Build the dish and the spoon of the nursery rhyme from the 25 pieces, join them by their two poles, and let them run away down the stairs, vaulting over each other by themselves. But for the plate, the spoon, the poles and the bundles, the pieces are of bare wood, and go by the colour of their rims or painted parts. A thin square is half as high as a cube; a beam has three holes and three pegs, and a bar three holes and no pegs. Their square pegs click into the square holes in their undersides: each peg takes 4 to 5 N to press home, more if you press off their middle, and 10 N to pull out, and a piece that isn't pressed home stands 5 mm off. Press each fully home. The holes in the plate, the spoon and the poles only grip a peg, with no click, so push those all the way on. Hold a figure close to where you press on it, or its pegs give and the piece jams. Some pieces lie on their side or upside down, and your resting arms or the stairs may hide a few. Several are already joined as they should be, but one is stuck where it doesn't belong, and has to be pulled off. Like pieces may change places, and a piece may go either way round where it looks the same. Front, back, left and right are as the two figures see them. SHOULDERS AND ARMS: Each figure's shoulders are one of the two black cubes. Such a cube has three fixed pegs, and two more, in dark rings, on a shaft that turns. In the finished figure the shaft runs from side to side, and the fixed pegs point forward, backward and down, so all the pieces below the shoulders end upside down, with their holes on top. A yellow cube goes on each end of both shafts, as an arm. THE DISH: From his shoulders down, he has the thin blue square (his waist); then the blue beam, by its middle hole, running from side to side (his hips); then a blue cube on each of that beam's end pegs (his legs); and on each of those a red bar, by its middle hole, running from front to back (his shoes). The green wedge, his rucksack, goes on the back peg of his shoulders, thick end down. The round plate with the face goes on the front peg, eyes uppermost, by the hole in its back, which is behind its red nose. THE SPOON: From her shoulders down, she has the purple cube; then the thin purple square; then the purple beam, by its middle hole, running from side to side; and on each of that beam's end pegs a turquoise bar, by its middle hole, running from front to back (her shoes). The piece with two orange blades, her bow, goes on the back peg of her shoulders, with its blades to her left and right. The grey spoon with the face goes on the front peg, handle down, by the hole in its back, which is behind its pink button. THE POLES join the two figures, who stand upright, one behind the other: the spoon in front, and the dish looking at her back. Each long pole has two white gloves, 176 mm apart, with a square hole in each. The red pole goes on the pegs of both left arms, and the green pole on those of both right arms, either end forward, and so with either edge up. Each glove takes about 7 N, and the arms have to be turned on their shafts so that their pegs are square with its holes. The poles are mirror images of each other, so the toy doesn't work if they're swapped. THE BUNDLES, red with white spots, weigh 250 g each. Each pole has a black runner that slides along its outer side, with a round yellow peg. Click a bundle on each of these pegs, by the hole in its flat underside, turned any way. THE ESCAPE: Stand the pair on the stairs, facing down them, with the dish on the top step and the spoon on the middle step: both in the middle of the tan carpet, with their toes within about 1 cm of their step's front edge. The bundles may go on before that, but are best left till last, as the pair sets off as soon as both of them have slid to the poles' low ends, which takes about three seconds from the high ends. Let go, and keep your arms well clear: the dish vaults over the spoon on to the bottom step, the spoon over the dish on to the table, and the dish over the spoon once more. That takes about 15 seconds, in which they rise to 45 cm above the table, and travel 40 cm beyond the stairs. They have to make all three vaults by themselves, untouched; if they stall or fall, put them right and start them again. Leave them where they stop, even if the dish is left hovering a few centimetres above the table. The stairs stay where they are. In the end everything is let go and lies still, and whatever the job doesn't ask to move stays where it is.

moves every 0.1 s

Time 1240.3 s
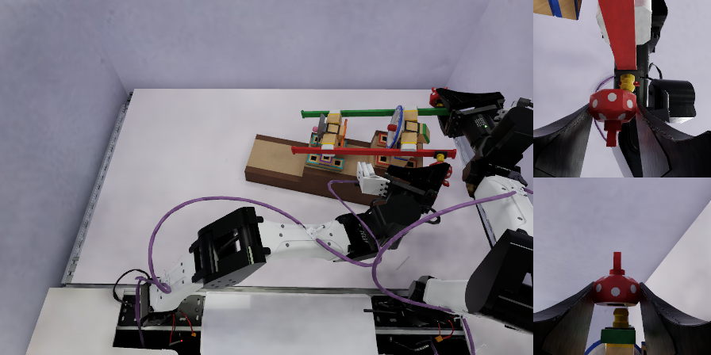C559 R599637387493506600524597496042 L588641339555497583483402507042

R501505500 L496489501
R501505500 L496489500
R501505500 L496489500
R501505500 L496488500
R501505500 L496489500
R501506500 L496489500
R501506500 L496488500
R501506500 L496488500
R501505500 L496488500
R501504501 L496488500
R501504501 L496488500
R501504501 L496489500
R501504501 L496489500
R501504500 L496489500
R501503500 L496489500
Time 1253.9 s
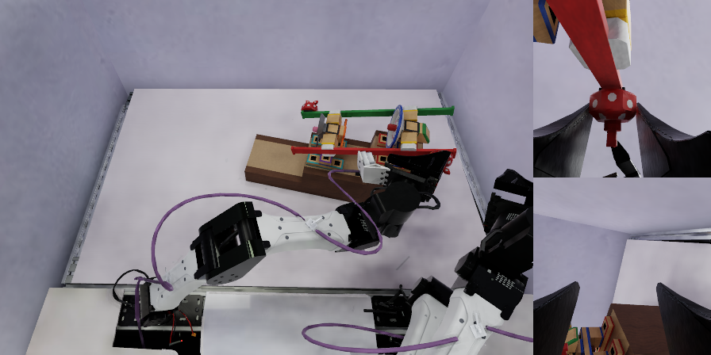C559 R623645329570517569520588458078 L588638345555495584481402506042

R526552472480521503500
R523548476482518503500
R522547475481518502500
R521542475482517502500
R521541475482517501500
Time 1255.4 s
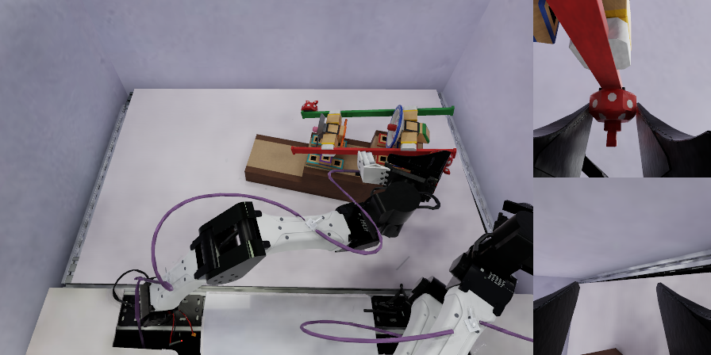C559 R635659316589526537504577436078 L588638345555495584481402506042

R505523491490505503500
R504523493491504503500
R503523493491504504500
R503523493491503504500
R503522493491503504500
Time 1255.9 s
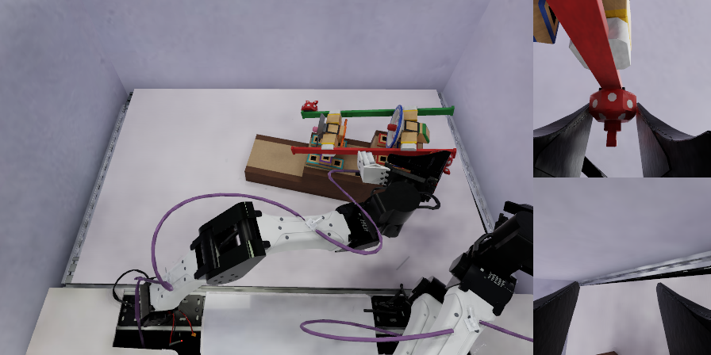C559 R636659315590526535503577436078 L588638345555495584481402506042

R503522494491503504500
R502522494491503504500
R502522495491502504500
R502522495491503504500
R503522494491503504500
R502522495491502504500
R503522494491503504500
R502522495491502504500
R502522495491502504500
R500500500500500500500
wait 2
R501504499
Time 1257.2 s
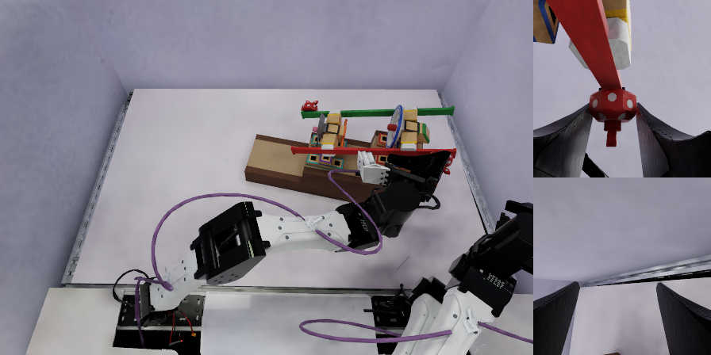C559 R636658316590523536505578438078 L588638345555495584481402506042

R501507498497501502500
R501508498497501502500
R501508498497501502500
R501511497496502503500
R502515497494502504500
R502519496493503504500
R502521495492504505500
R502524494492504505500
R503527493491505506500
R502526494491504506500
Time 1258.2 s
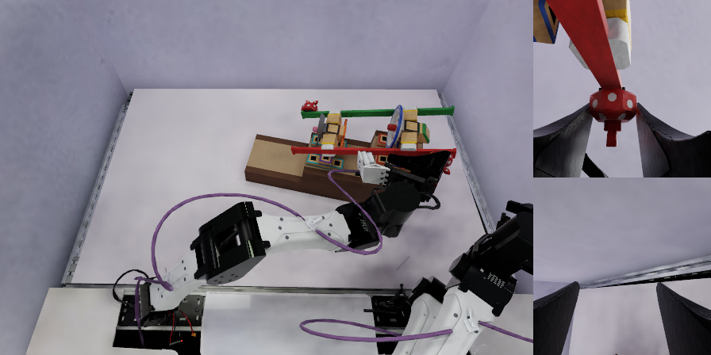C559 R636658315591524535504578437078 L588638345555495584481402506042

R502529493490504506500
R501531493490504507500
R500530493490503506500
R500529494490503506500
R500528494491503506500
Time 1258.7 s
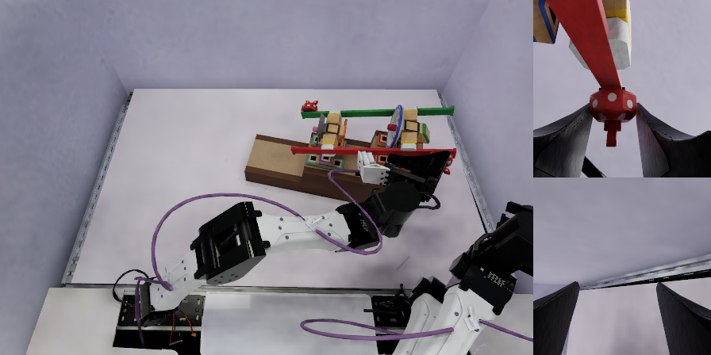C559 R636659315591525533502577436078 L588638345555495584481402506042

R500527494491503506500
R500526494491503506500
R500526495491502506500
R499526495491502506500
R499526495491502506500
R499525495491502506500
R499525495491502506500
R499525495491502506500
R499525495492502506500
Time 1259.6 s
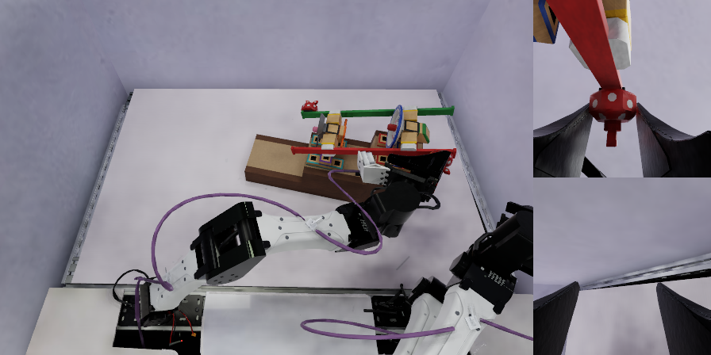C559 R637660315591526532501576435078 L588638345555495584481402506042

R499525494492502505500
R499523495492502505500
R499520495493502504500
R499517495494502504500
R499516495494502504500
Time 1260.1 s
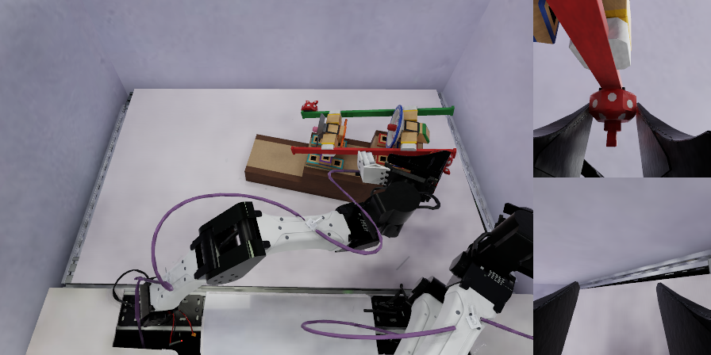C559 R636662315591528532500575434078 L588638345555495584481402506042

R500516495494502504500
R500516495494502504500
R500515496495502503500
R500515496495502503500
R500515495495502503500
R500515496495502503500
R500515496495501503500
R500515496495501503500
R499515496495501503500
R499515496495501503500
R499515496495501503500
R499515496495501503500
R499515496495501503500
R500515496495501503500
R499515496495501503500
R499515496495501503500
R499515496495501503500
R499515496495501503500
R499515496495501503500
R500515496495501503500
R499515496495501503500
R499515496495501503500
R499515496495501503500
R499515496495501503500
R499515496495501503500
R499515496495501503500
R499515496495501503500
R500515496495501503500
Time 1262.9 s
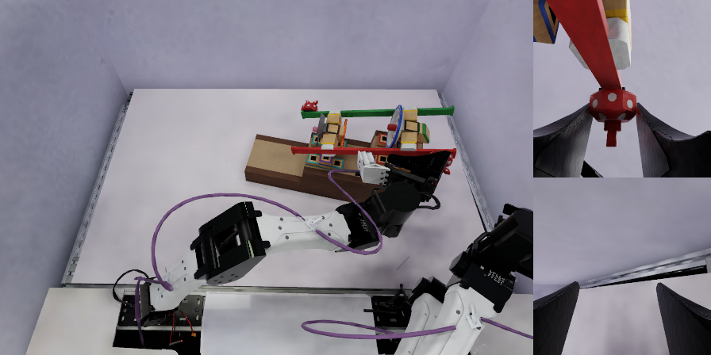C559 R636663314590529531499574433078 L588638345555495584481402506042

R500513496495501503500
R500510497496501502500
R500507497497501502500
R500506498497501502500
R500506497497501501500
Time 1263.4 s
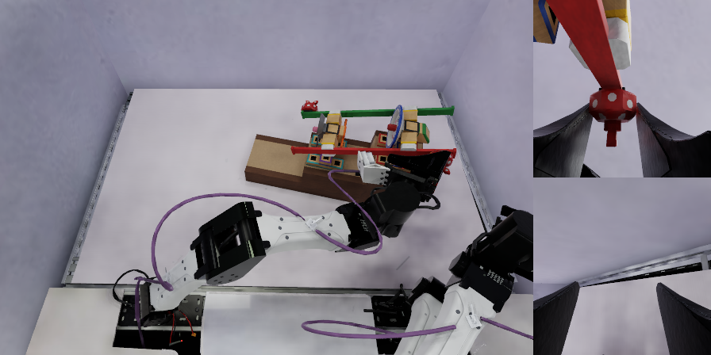C559 R636665314590531531498573432078 L588638345555495584481402506042

R501505497497501501500
R501505498
R501505498
R501505498
R501504498
R501505498
R501505498
R501505498
R501505498
R501505498
R501504498
R500504498
R500503498
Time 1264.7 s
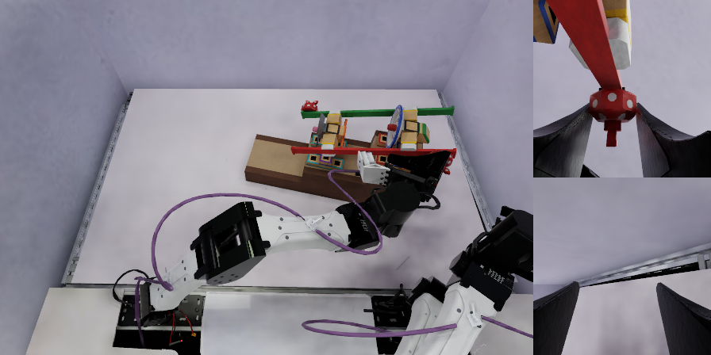C559 R636665314590532529497572431078 L588638345555495584481402506042

R500502499
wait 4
L500502500500500501538
L500505500500500502538
L501508500499500503536
L501514501498500505500
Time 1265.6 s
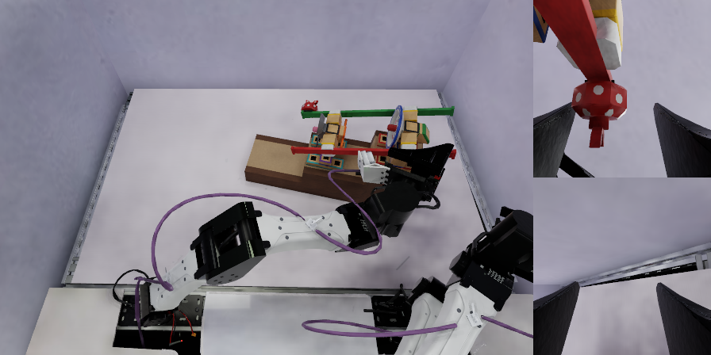C559 R636666313590532529497572430078 L588636345555493584479402506079

L502519501498500507500
L502521501498500508500
L502521501498500508500
L502521501498500508500
L501521498498500508500
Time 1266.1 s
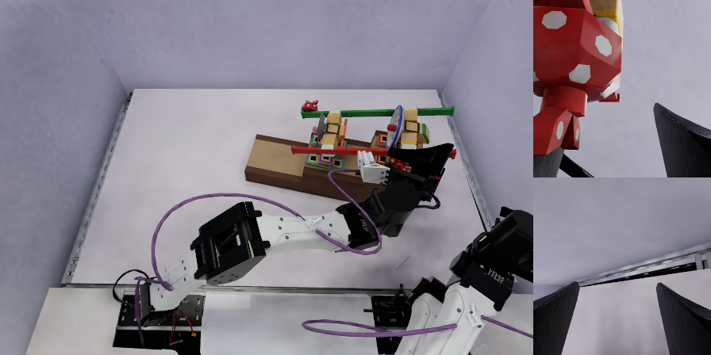C559 R636666313590532529497571430078 L588636345555493584479403506079

L500521495498500508500
L497520488498500508500
L495520481498500508500
L488517470498500508500
L482507462499500506500
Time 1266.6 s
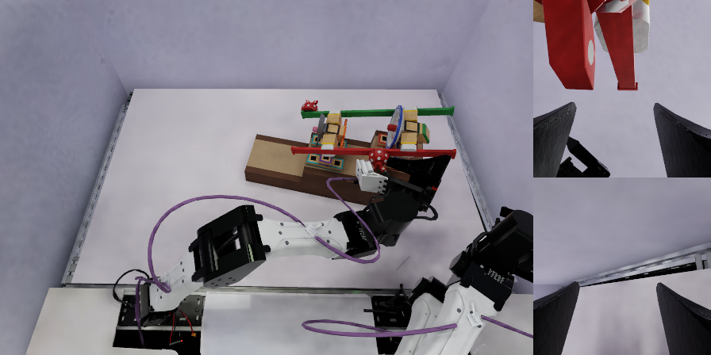C559 R636666313590532529497571430078 L587642339556497583483402508079

L470497463499500505500
L462489469499499505500
L459489479499498505500
L455492491499498506500
L453500498498499508500
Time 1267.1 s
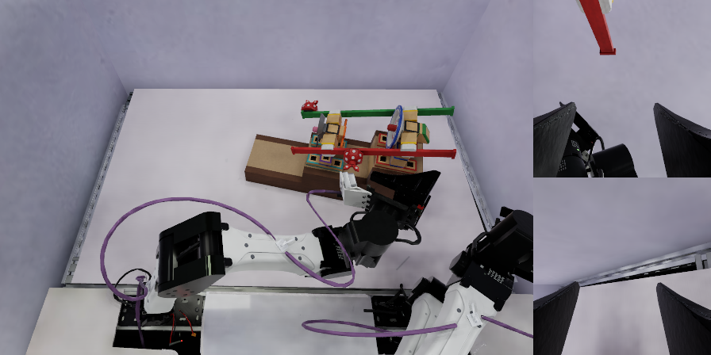C559 R636666313590532529497571430078 L574634328558497581483402508079

L452509503498500511500
L452512503497501512500
L452516505497502513500
L454521504496504515500
L455527501495505516500
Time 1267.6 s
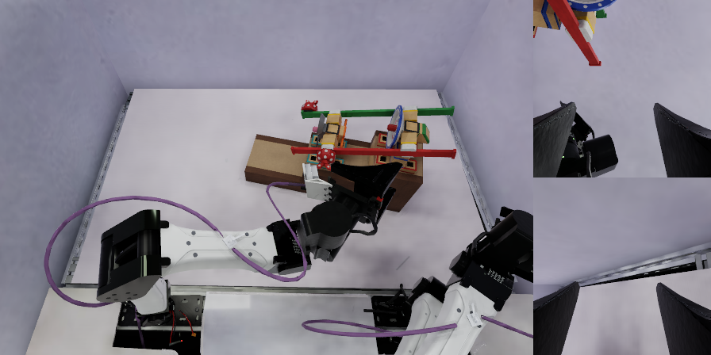C559 R636666313590532529497571430078 L555629329559498581485402509079

L456531499495506516500
L457534497495506516500
L457535495495507517500
L457535495494508517500
L458535494494508517500
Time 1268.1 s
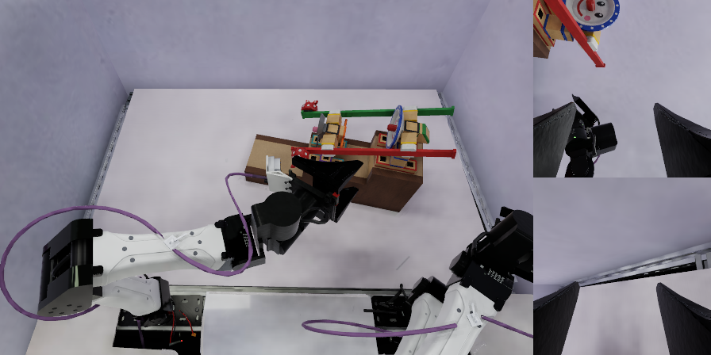C559 R636666313590532529497571430078 L537628329564503577491401511079

L457534493494508517500
L460535492494508517500
L464537492494508518500
L473539493494507517500
L479541493494506518500
